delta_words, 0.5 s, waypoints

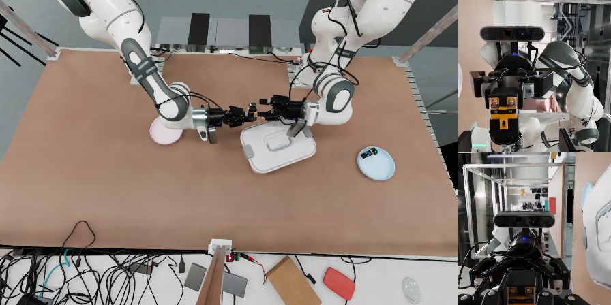R 90 626 365, 100 -1 1, 1 100 2, 29. L 114 613 400, -100 -1 8, 0 -100 -2, 89. Camera 933, 0 95 33, 100 0 0

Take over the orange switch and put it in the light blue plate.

R right 2 down 7 near 9 tipnear 1 cw 2 tipleft 1 close 29 L left 3 down 11 near 14 tipnear 1 ccw 3
